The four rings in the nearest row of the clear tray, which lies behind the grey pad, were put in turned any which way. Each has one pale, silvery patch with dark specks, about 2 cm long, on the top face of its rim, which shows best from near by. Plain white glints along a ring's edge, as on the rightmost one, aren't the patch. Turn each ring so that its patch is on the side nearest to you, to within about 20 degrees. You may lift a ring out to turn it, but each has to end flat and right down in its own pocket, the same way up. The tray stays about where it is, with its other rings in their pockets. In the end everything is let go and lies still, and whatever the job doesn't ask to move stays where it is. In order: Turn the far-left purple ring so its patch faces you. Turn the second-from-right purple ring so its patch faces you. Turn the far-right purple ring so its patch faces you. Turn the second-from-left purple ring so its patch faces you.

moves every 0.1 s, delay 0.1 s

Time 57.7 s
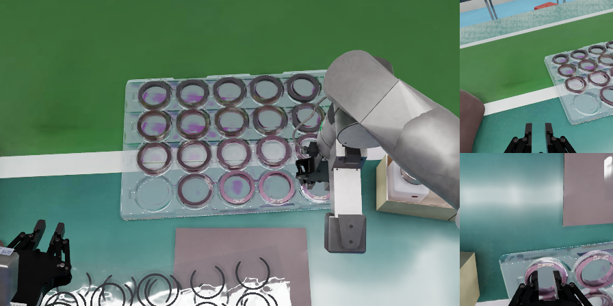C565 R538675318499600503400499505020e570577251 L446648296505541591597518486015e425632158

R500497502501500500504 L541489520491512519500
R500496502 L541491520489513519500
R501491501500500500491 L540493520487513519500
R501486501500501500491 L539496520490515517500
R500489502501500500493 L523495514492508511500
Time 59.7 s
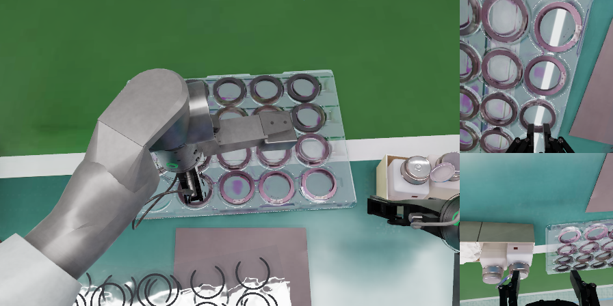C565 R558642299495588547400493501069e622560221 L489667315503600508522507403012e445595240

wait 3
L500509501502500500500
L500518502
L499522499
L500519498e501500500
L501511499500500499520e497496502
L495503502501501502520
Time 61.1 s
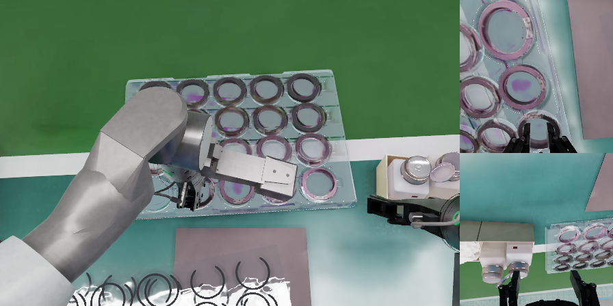C565 R558642299494588548400493501069e622560221 L490674315505599510471511405021e443593241

L493498503503551507510
L494498503503550507510
L496498501503550506509
L498498501502550506509
L497499501502549506510
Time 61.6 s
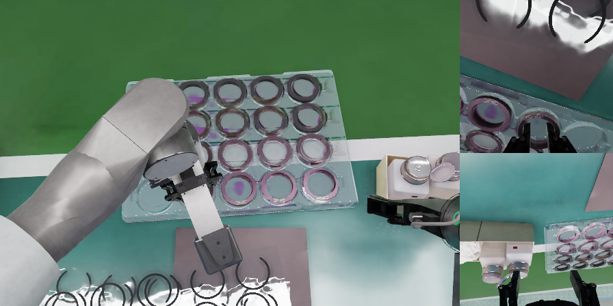C565 R558642299494588548400493501069e622560221 L489673315504599510405507470021e443585244

L499499501501540505510
L498500501501531505510
L499500502501516503496
L498500501500504501500
L498498501
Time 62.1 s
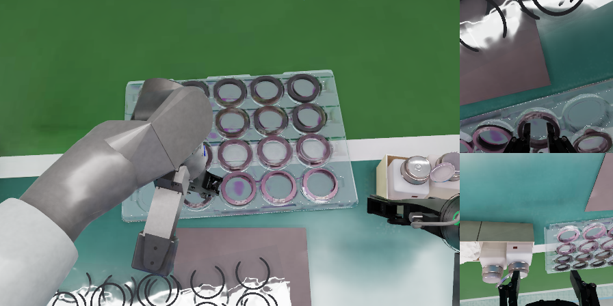C565 R558642299494588548400493501069e622560221 L489673316503599510403500525020e448581245

L499497500
L500494500500500500492
L500491500500500500492e498490502
L500481498503500499495e480482503
L495474498507500500500
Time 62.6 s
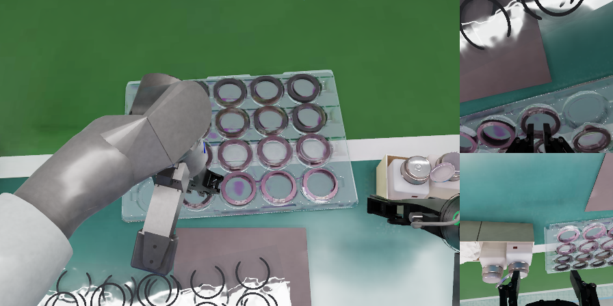C565 R558642299494588548400493501069e622560221 L490670315503599511403501525012e445578245

L493464491509501499540
L493458485511501498540
L487460478512501498540
L482466472511501498527
L482477472509502499515
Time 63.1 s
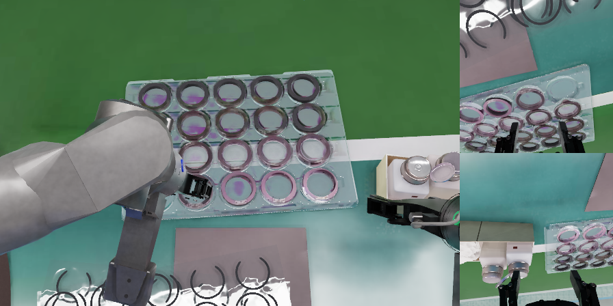C565 R558642299494588548400493501069e622560221 L484653309504596529403496524059e422567242

L483484476508502499506
L491493486504501499500
L497499494
hold
hold
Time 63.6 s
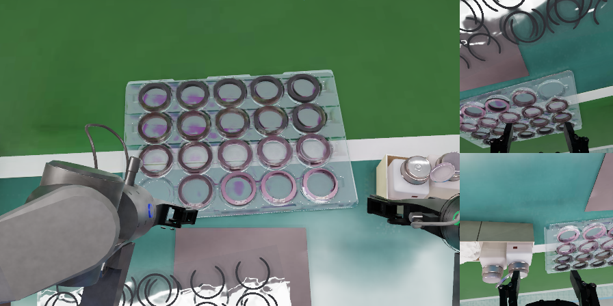C565 R558642299494588548400493501069e622560221 L479648301505593537403495525069e409564236

hold
hold
hold
hold
hold
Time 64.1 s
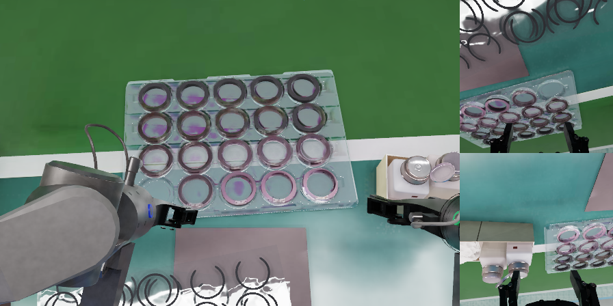C565 R558642299494588548400493501069e622560221 L479648301505593537403495525069e409564236

hold
hold
hold
hold
hold
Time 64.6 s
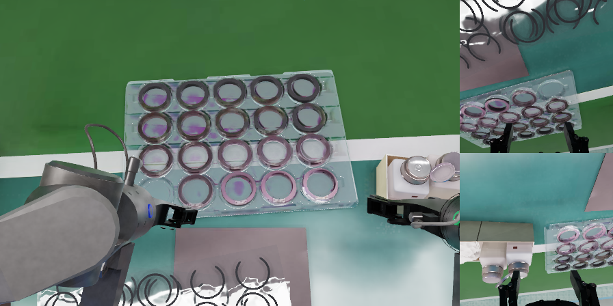C565 R558642299494588548400493501069e622560221 L479648301505593537403495525069e409564236

hold
hold
hold
hold
hold
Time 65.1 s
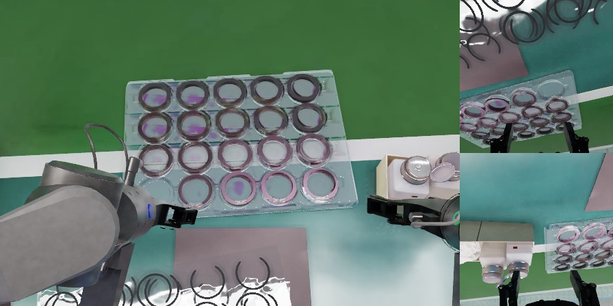C565 R558642299494588548400493501069e622560221 L479648301505593537403495525069e409564236

done
